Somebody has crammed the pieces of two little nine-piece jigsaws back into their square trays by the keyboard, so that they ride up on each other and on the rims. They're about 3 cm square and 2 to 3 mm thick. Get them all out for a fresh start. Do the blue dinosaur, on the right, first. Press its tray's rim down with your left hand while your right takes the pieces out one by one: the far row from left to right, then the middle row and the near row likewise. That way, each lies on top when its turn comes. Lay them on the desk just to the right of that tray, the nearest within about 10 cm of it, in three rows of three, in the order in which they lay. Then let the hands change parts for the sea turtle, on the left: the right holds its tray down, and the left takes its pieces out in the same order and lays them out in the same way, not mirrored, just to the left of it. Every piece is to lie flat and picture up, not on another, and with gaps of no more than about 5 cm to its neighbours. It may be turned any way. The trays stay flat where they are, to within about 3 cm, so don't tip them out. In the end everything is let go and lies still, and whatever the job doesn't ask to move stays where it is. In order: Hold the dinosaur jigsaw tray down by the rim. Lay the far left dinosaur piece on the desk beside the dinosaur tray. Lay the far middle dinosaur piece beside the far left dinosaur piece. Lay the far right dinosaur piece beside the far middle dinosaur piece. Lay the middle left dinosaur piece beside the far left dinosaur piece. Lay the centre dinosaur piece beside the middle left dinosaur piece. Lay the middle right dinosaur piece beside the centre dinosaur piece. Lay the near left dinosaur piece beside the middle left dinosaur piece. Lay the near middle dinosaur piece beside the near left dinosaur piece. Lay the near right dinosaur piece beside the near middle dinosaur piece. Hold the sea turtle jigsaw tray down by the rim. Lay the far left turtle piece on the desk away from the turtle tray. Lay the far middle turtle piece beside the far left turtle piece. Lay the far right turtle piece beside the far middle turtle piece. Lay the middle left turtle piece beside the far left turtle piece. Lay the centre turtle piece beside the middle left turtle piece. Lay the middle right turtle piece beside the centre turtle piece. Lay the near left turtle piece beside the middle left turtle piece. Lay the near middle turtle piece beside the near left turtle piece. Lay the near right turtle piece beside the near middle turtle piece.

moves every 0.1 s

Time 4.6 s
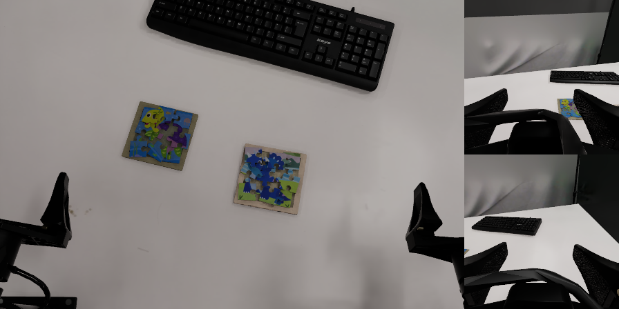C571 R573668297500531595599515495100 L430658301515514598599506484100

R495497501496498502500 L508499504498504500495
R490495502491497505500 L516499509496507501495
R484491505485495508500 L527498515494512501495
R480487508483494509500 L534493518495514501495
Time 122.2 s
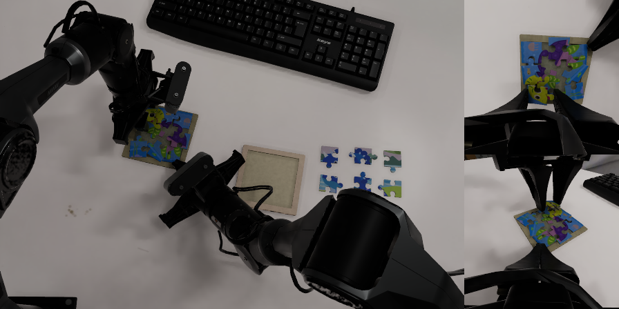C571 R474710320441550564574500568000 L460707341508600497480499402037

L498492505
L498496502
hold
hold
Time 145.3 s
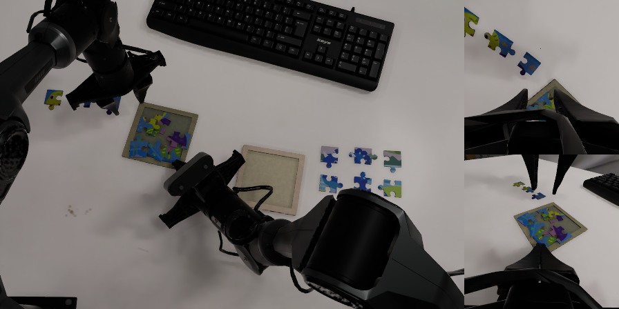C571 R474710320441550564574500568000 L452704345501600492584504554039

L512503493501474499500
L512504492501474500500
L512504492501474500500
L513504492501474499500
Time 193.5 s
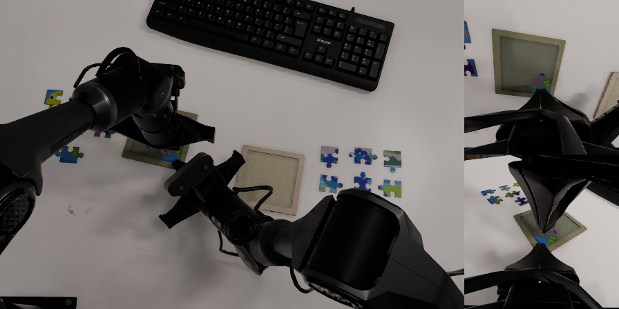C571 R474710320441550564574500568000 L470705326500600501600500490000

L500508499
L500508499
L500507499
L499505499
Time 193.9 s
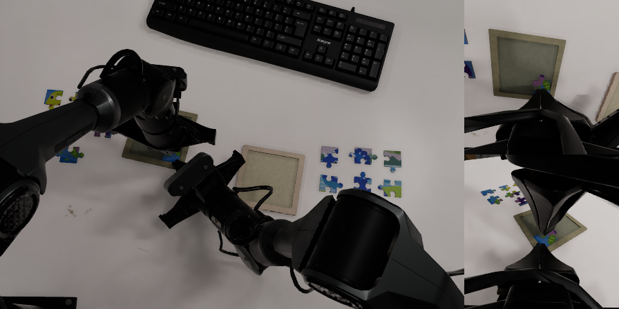C571 R474710320441550564574500568000 L470706326500600501599500489000

L499503499
hold
hold
hold
L501505500
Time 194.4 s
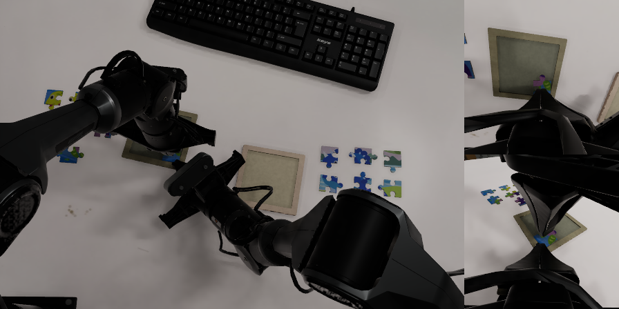C571 R474710320441550564574500568000 L470707326499600501599501489000

L502510500
L502512500
L501511500
L501508500
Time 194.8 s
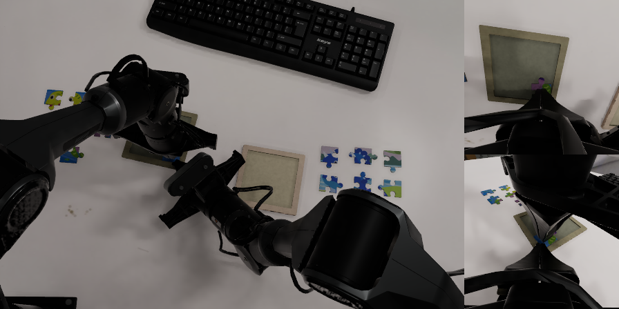C571 R474710320441550564574500568000 L471711326499600501599501488000

L500506500
L498503503
L497503506
L494503509
L493503512
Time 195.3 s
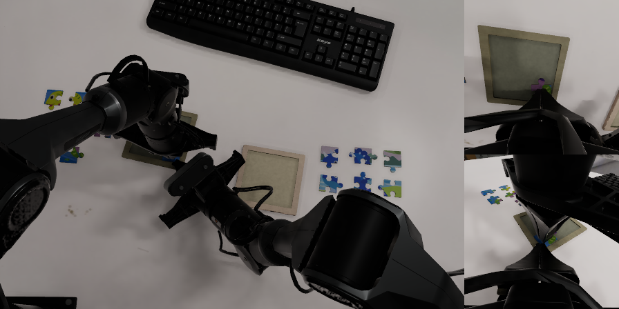C571 R474710320441550564574500568000 L470711326499600501599501488000

L490503516
L489503517
L489503514
L490503511
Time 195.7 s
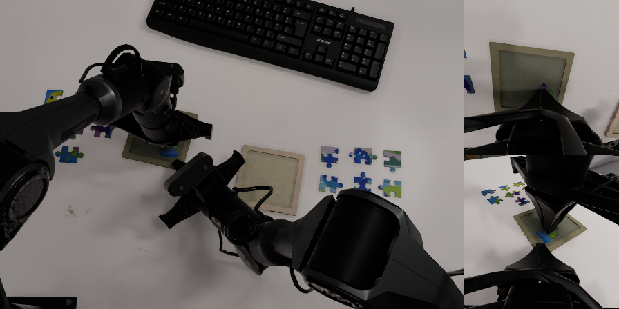C571 R474710320441550564574500568000 L469711331500600502599500488000

L491503507
L493503504
L494503502
L495503501
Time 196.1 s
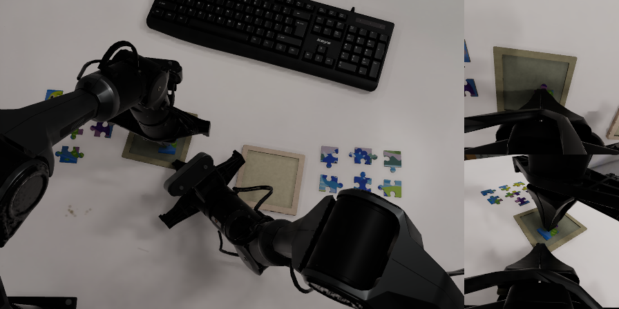C571 R474710320441550564574500568000 L468711332500600502599500488000

L496501500
L498498498
L500493497
L501488496
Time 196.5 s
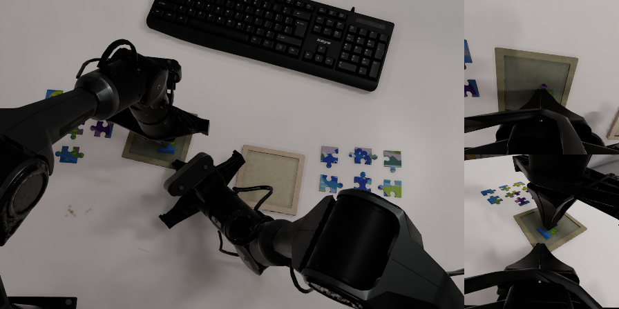C571 R474710320441550564574500568000 L467711332500600502599500488000

L502485496499499500539
L503482499500499499539
L504482503501498497525
L505484504501497496505
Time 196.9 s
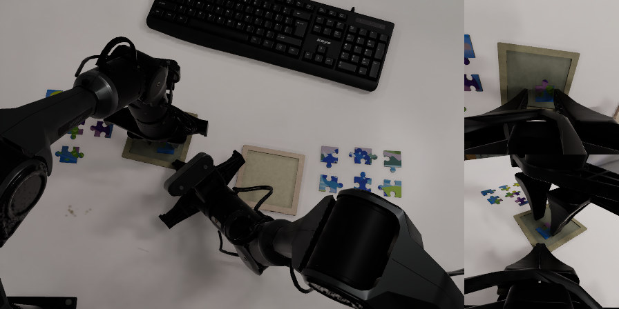C571 R474710320441550564574500568000 L467709331499600499599501489038

L505489504501499497500
L504493503
L504496502502502499500
L504498502502502500500
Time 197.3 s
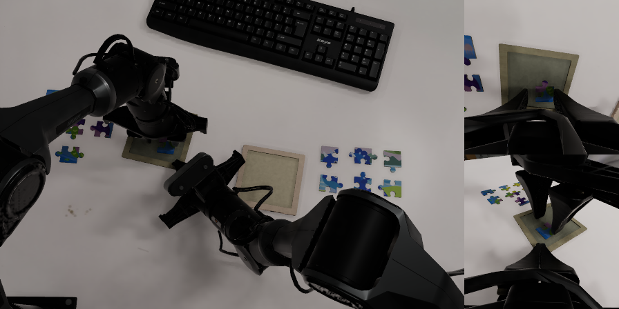C571 R474710320441550564574500568000 L467709331500600499599500489038

L504498502
L503497501
L504496501
L504495502
L504495502
L504496502
L504496501
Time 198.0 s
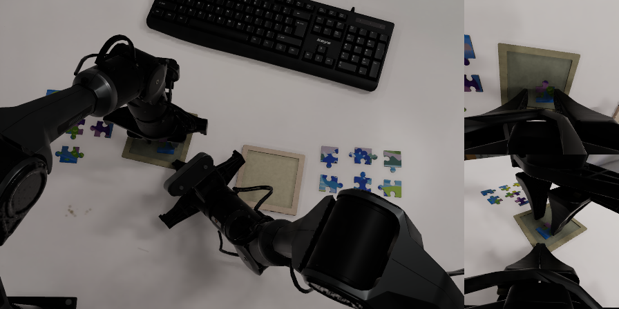C571 R474710320441550564574500568000 L467710331499600499599501489038

L503496502
L502496502
L502496502
L501497502
L501497502
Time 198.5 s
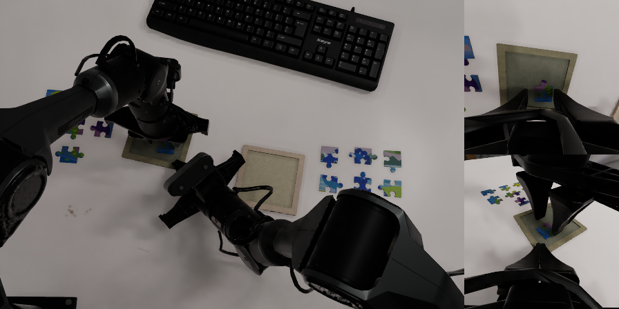C571 R474710320441550564574500568000 L467709331499600499599500488038

L501498501
hold
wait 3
L502504498501501499500
L503508495
